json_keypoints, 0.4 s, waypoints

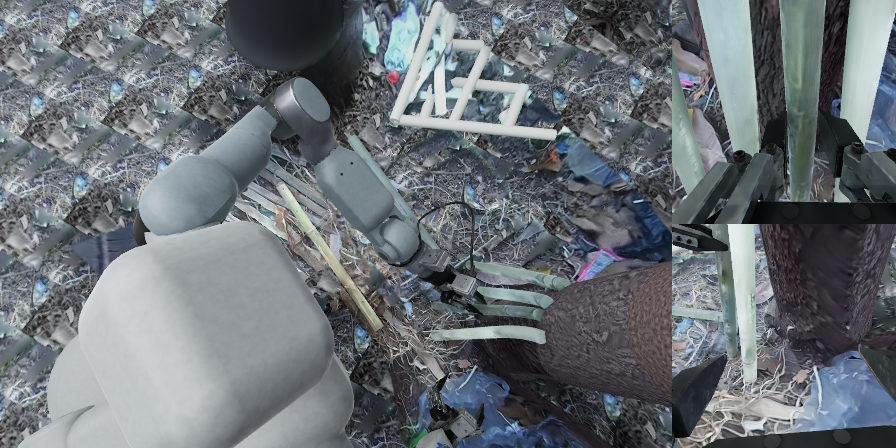R 297 -312 221, 79 24 -56, 28 -96 -3, 101. L 437 -185 234, 38 -80 -47, -89 -45 5, 24. Camera 108 -55 1352, 13 21 -97, 84 -54 0
{"right": {"points": [202.4, -341.4, 289.0, 280.3, -253.9, 222.9, 313.9, -370.5, 219.7]}, "left": {"points": [391.9, -88.7, 289.7, 417.7, -194.5, 234.6, 456.9, -174.6, 232.5]}}

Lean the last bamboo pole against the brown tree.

{"left": {"points": [392.7, -89.6, 280.0, 419.7, -194.5, 224.6, 456.3, -176.0, 222.6]}}
